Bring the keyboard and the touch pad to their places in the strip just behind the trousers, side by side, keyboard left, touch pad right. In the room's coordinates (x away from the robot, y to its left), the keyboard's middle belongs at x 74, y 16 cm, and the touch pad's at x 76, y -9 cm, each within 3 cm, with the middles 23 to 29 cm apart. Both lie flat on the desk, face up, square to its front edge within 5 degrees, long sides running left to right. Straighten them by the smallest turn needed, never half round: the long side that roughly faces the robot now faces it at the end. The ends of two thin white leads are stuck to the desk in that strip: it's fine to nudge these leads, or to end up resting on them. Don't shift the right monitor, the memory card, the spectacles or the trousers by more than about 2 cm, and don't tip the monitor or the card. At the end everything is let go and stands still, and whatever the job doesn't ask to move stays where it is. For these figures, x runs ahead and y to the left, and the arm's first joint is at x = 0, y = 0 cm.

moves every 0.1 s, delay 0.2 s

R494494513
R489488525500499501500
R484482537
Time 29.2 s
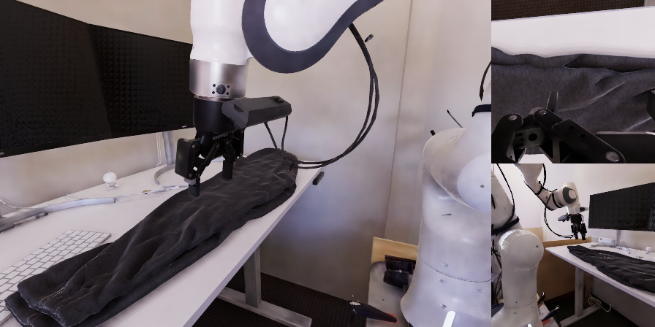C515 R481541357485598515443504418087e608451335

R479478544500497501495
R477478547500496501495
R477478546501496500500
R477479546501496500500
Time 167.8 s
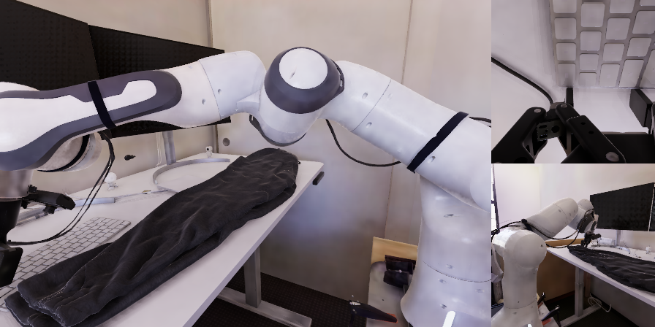C515 R389574326483593468597510476059e519503363

R512500539506507494500
R513500539506507494500
R514500539506507494500
R514500539506508493500
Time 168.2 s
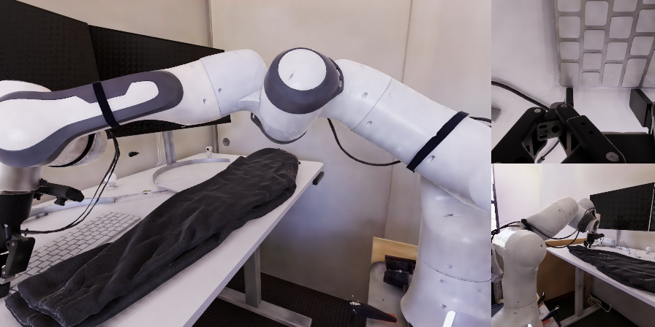C515 R388574334482595473595510471059e520502364

R515500539506508493500
R515500538506508493500
R516499537505507493500
R517499537505507493500
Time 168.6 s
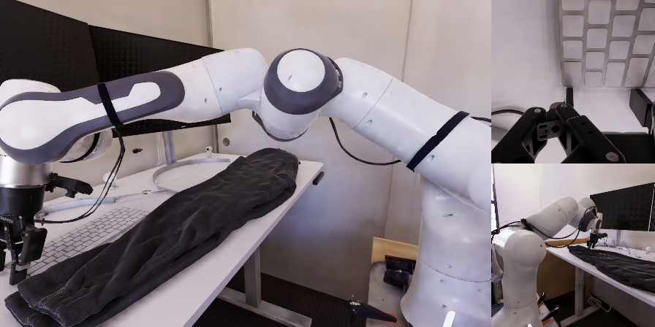C515 R388574343482596479593510465059e520502365

R500500500500500500500
R500500500
R500500494
R501500495
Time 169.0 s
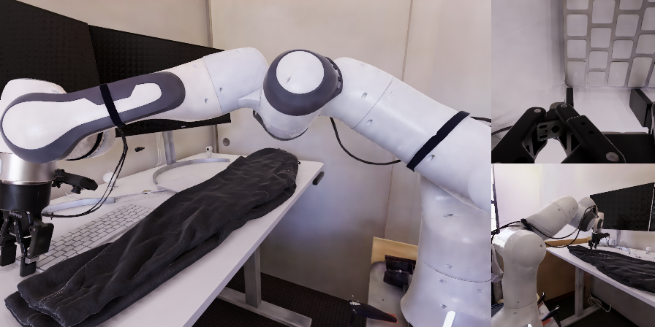C515 R388574348482597481592510463059e520502365

R501500498
hold
hold
R501498496
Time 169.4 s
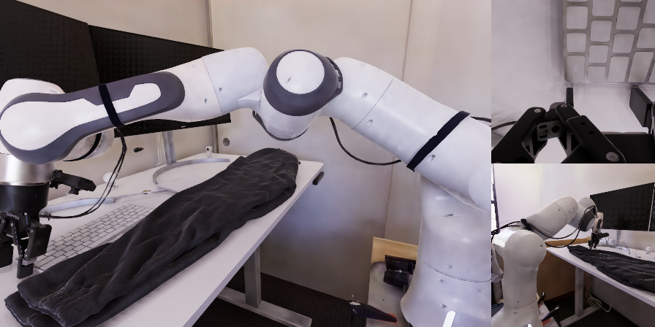C515 R388574346481596481593511464059e520502365

R501496494
R506497493498500498500
R512497492497500497500
R518497493496500496500
R523497494496500495500
R524497500496500495500
R524497505497501495500
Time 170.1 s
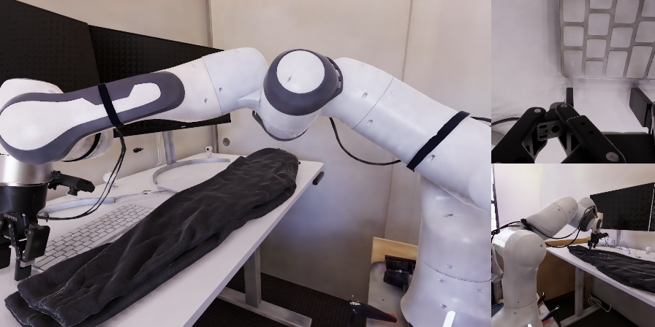C515 R388574345482596480593510464059e520502365

R522497511498502496500
R521497515499502496500
R520496518500503496500
R518496520500504496500
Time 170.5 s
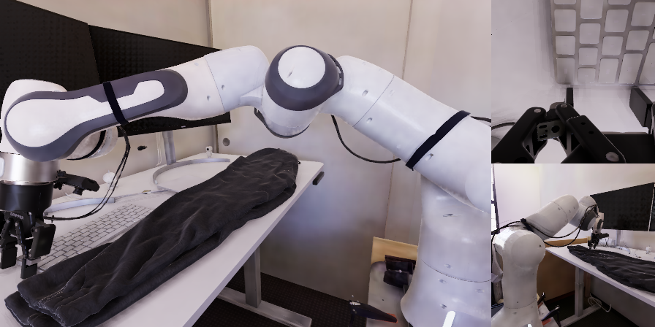C515 R390574347483596479593508463059e521500367

R518496521501504496500
R518496522501505496500
R518496523502505496500
R518496524502506496500
